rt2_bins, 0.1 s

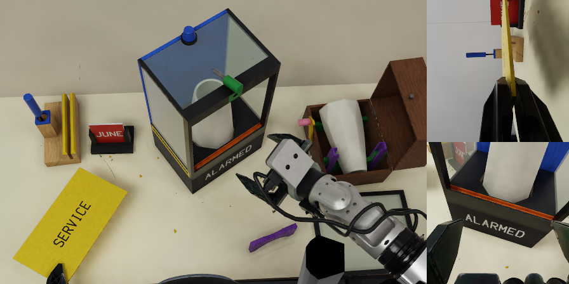R 324 -99 132, 64 62 -44, 74 -65 17, 79. L 165 224 69, 99 -10 -6, -5 2 -100, 3. Camera -9 2 875, 44 -4 -90, -5 -100 1

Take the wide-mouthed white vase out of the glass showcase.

0 130 131 130 139 122 122 4 136 124 132 127 127 114 255
